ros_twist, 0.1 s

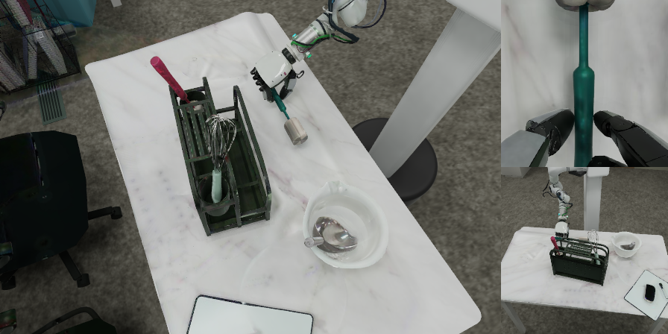R 258 -178 61, 8 5 -100, 52 -86 0, 18, tips 20 66 164, 18 110 171, 2 86 100, -18 84 90, -36 85 87. Camera 951 -144 941, -45 -8 -89, -17 99 0

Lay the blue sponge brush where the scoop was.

twist: {linear: {x: -0.174, y: -0.206, z: -0.009}, angular: {x: 0.02, y: 0.03, z: -0.14}}
gripper: {position: 0.000}
thumb: {thumb_x: 0.000, thumb_y: 0.000, thumb_z: 0.000}
index: {index_x: 0.000, index_y: 0.000, index_z: 0.000}
middle: {middle_x: 0.000, middle_y: 0.000, middle_z: 0.000}
ring: {ring_x: 0.000, ring_y: 0.000, ring_z: 0.000}
little: {little_x: 0.000, little_y: 0.000, little_z: 0.000}
